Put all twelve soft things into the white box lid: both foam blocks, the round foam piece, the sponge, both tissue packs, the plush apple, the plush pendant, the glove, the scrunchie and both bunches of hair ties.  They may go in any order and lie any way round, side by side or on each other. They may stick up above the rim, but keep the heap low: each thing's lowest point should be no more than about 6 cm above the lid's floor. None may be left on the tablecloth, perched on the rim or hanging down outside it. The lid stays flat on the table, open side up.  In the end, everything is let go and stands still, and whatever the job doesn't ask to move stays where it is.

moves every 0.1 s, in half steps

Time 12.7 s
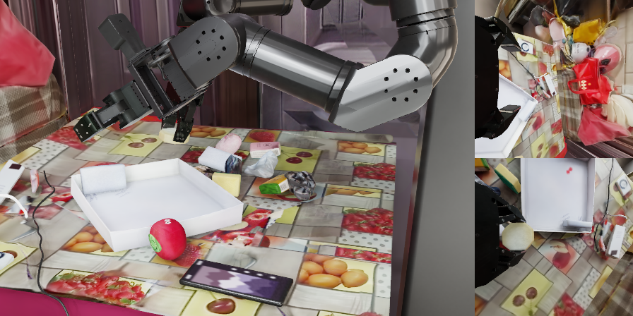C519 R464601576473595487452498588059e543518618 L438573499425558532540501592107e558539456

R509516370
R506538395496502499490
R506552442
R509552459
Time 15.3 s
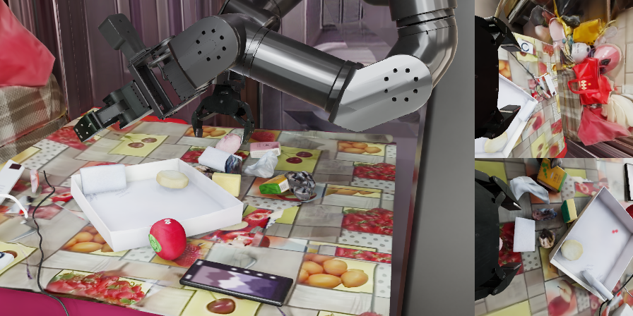C519 R491610582487595471408500540107e552505637 L438573499425558532540501592107e558539456

R508512503
R503502496
R503502496
R503500496
R503500496
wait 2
R501516494500504500500
R500534490500508500500
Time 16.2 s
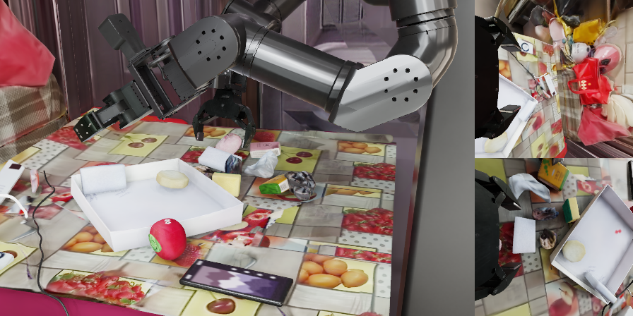C519 R491614582487595472408499540107e552506636 L438573499425558532540501592107e558539456

R500540490500506498500
R497536491
R495524495500500500460
R498514498500500500460
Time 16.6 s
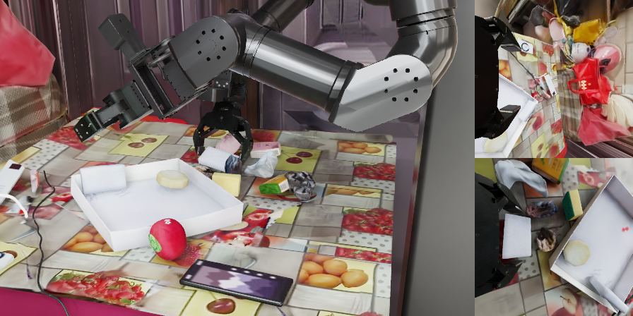C519 R491619580487595472409500542090e551510632 L438573499425558532540501592107e558539456

R500506500500500500460
R500504500500500500460
R500502502500500500460
R500502502500500500460
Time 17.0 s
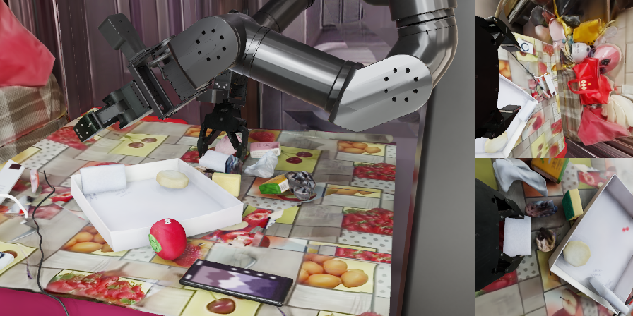C519 R491620580487595472409500542074e550510632 L438573499425558532540501592107e558539456

R502502502500500500460
hold
R498468500
R496436497
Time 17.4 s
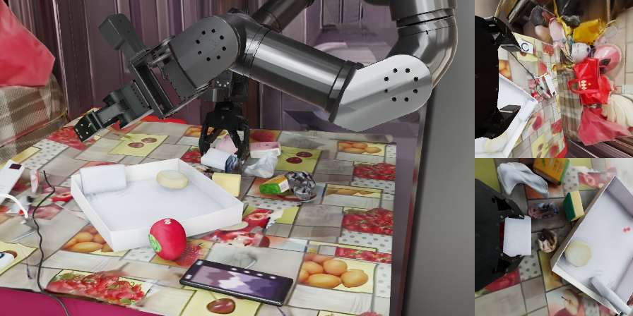C519 R492619580488595473409500542074e551510633 L438573499425558532540501592107e558539456

R473398471497508504490
R454382449495514505490
R429400421493518507490
R415426404490522508490
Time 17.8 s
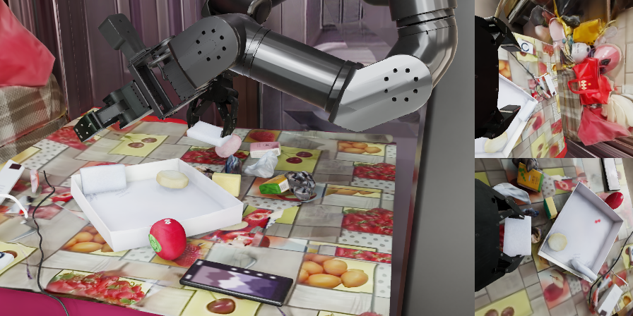C519 R482599570482594472415499552074e547507632 L438573499425558532540501592107e558539456

R410460387488526508490e455554419
R410488397491528507490e458562401
R423516397491526505490
R427532406491524503490
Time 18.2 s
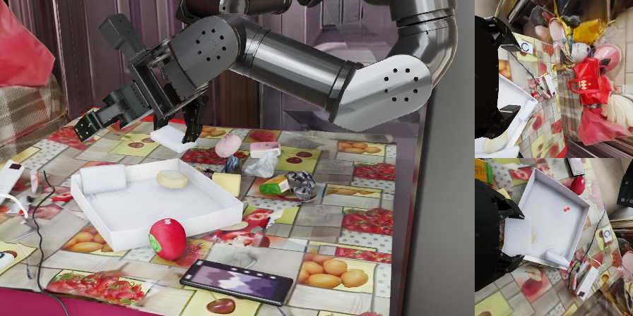C519 R465598549472592471426499567074e538517614 L438573499425558532540501592107e558539456

R445550430494518501490
R458558450496514501490
R476558474498510500490
R489550484
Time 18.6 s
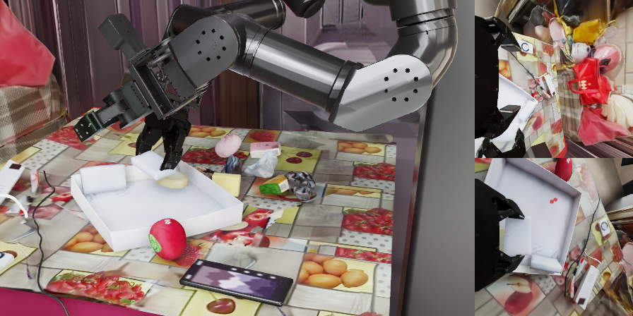C519 R457608540469591471432500573074e534521599 L438573499425558532540501592107e558539456

R495544493
R497542493
R501536496500500500528
R502530498500500500528
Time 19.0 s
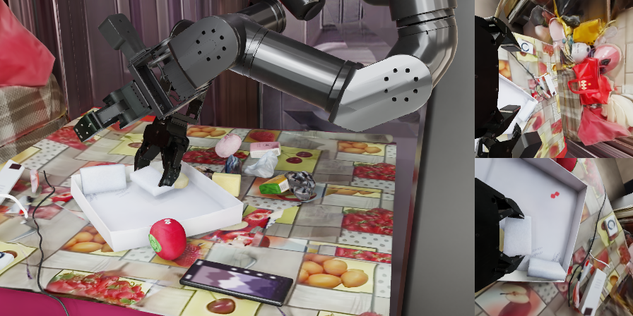C519 R456615539469591471432500573076e533522594 L438573499425558532540501592107e558539456

R500516498500500500525
R500506498500500500509
hold
hold
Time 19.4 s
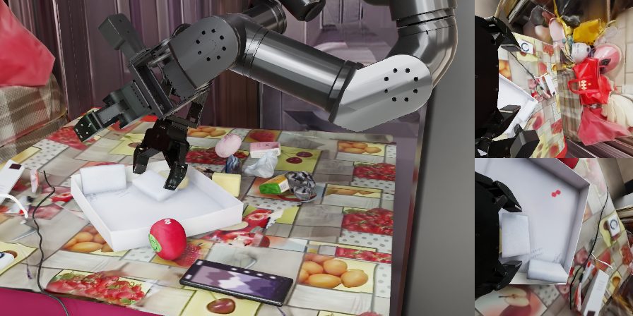C519 R456617539469591471432500574102e534522595 L438573499425558532540501592107e558539456

hold
R513466508
R527432519
R556414538502484500500
R586416552504468499500
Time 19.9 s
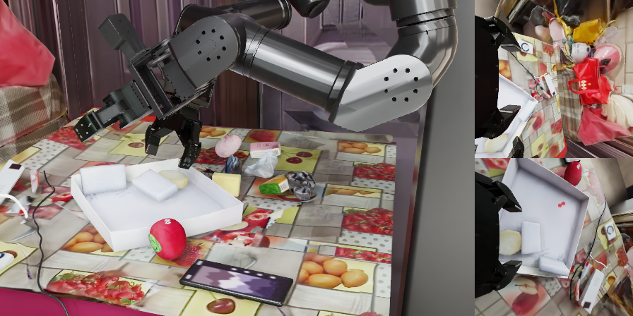C519 R466606545472592471427500569102e538520607 L438573499425558532540501592107e558539456

R612442568509456495460
R620462570509448495460
R618484569511450496460
R610492566509456495477
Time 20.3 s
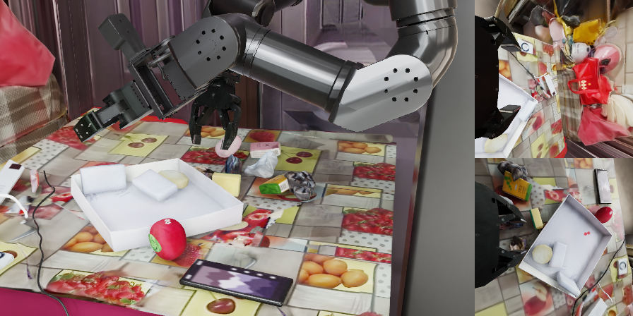C519 R489600559486594470409500541058e546510629 L438573499425558532540501592107e558539456

R587494548505470497490
R564496538504482499500
R532494514502492500500
R510494500
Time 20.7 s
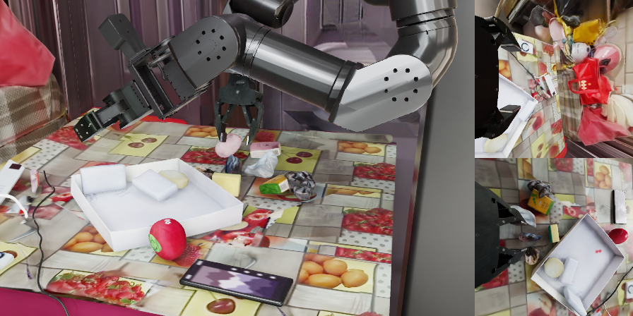C519 R500600566491595471405500531052e551505636 L438573499425558532540501592107e558539456

R499494494
R499494496
R499494496
R499494494
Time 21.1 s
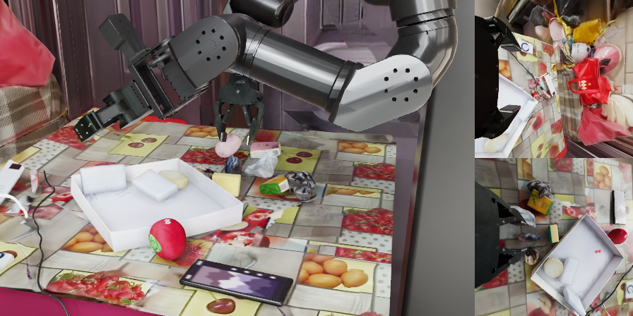C519 R500600566491595471405500531052e551505636 L438573499425558532540501592107e558539456

R498496498
hold
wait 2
R499520494
R496540487
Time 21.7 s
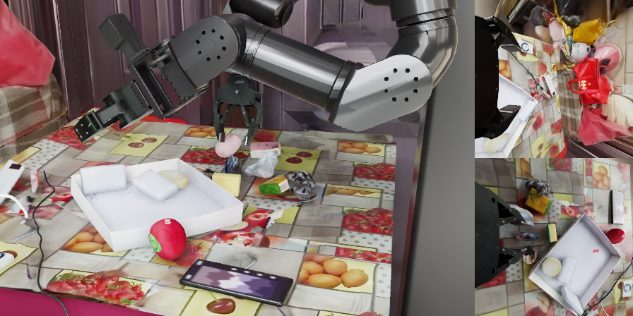C519 R499601564490595471405499530052e550506635 L438573499425558532540501592107e558539456

R500554488
R504554490
R503538494500500498460
R504522499500500498460
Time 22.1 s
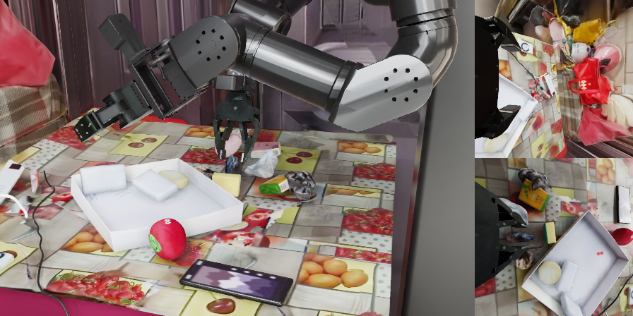C519 R499609562490595470405499530032e549510632 L438573499425558532540501592107e558539456

R501512504500500498460
R504510503500500498477
R503508505502500498491
R503508505502500498494
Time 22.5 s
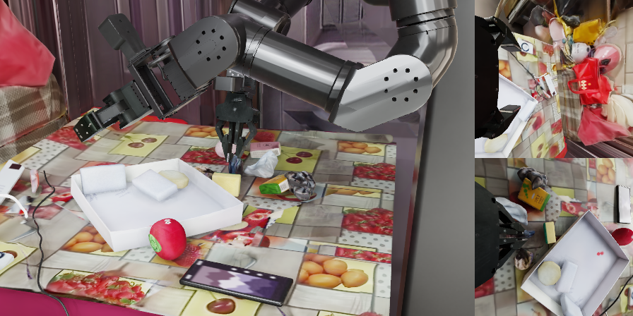C519 R499609561490595470405500530006e549509631 L438573499425558532540501592107e558539456

R503506505502500498494
R503506505502500498494
R503506505
R503506505
R503506505
R499470504
R495436503
R455402492498514502494
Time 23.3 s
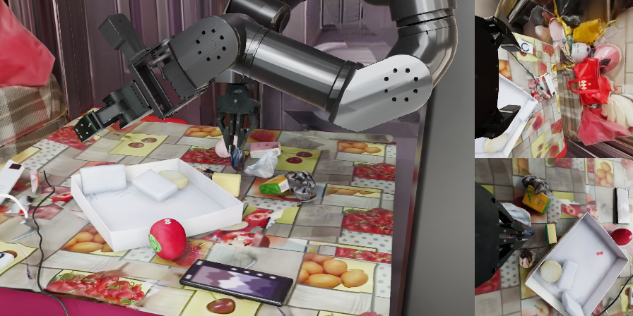C519 R500605563492596472405501530006e548508633 L438573499425558532540501592107e558539456

R419390486497526504494
R380416479499536506494
R362446474497540504494
R361486480498544502494
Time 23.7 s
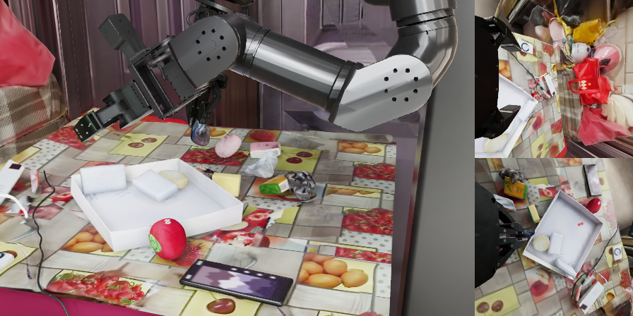C519 R475589559483595475416500555006e539509624 L438573499425558532540501592107e558539456

R367510485500544502494
R399536484498534498495
R421548486498526498495
R448552495500516500495
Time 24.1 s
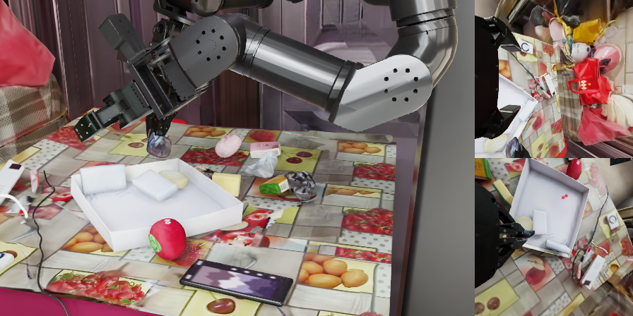C519 R456596557478595479430500572006e530513608 L438573499425558532540501592107e558539456

R466546496500508500495
R486546502
R492542501
R494536499500500500537
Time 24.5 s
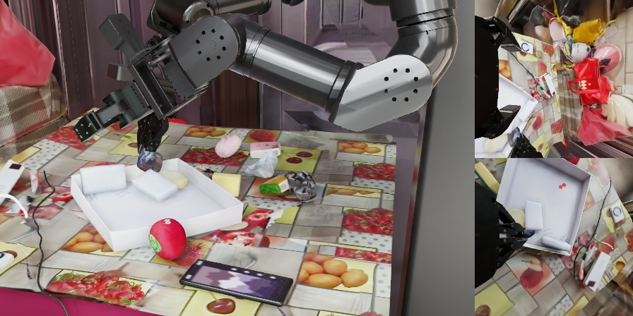C519 R452604556477595479432500573009e528514602 L438573499425558532540501592107e558539456

R498532500500500500537
R502520500500500500529
R504508501500500498510
hold
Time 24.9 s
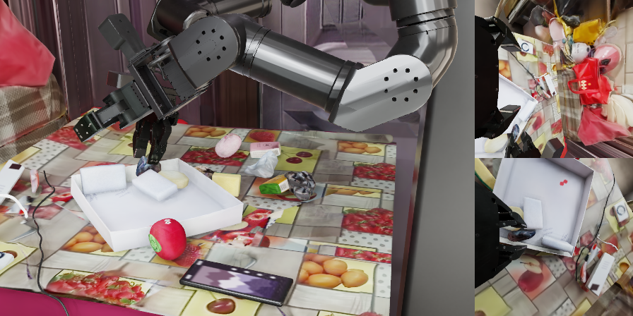C519 R452607556477595479432500573041e528515601 L438573499425558532540501592107e558539456

hold
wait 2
R511470506
R520440512
R551428519497512504500
